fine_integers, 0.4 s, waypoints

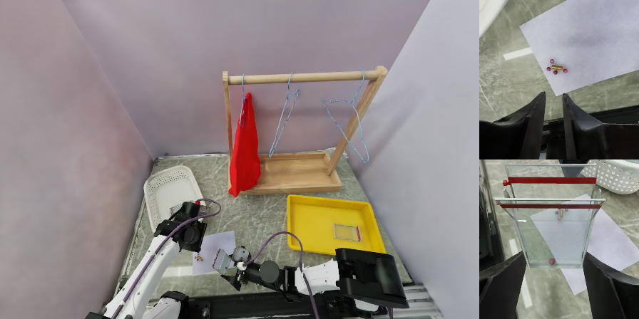R 126 135 103, 36 91 -20, 93 -37 0, 66. L 201 255 113, 30 -5 -95, -28 -96 -3, 19. Camera -53 73 893, 66 -1 -75, -5 -100 -3
12635,13549,10338,-16537,-11206,-13577,6594,20083,25484,11305,30618,-4432,4772,1870

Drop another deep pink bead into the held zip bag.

12639,13547,10348,-16534,-11202,-13580,5372,21068,26192,1855,30718,-4268,3055,1906
